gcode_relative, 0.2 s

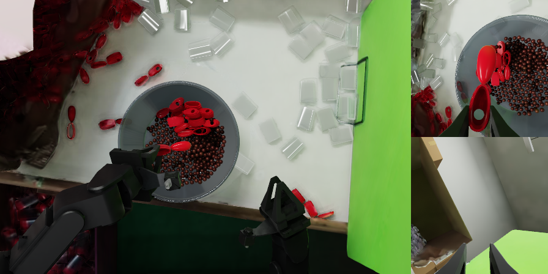R 526 -164 233, 79 22 57, -46 -41 79, 20. L 592 75 260, 49 -45 -75, -87 -17 -47, 18. Camera 563 -22 1298, 6 0 -100, -2 -100 0

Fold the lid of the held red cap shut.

T1 G91 G1 X6.7 Y3.7 Z4.2 A-3.1 B-2.2 C0.3 S19.8
T2 G91 G1 X4.5 Y-28.1 Z8.0 A1.4 B-1.3 C-2.3 S11.9
